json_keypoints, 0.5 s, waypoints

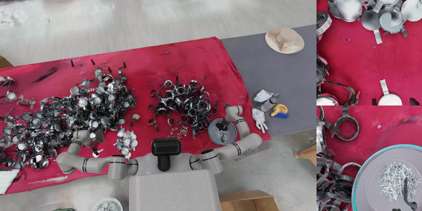R 288 -455 127, 0 -1 -100, -58 -82 0, 1. L 209 482 75, -1 0 -100, -96 -26 1, 63. Camera -170 31 1421, 47 -2 -88, -6 -100 -1
{"right": {"points": [288.0, -453.9, 246.7, 294.1, -446.1, 126.6, 282.2, -463.0, 126.7]}, "left": {"points": [210.0, 482.2, 195.2, 169.3, 471.1, 75.4, 249.5, 493.0, 75.0]}}

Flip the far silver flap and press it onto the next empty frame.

{"right": {"points": [288.1, -454.0, 246.6, 294.0, -446.5, 126.6, 282.4, -462.8, 126.7]}, "left": {"points": [180.4, 528.0, 179.1, 144.5, 504.6, 59.5, 214.5, 550.6, 58.7]}}
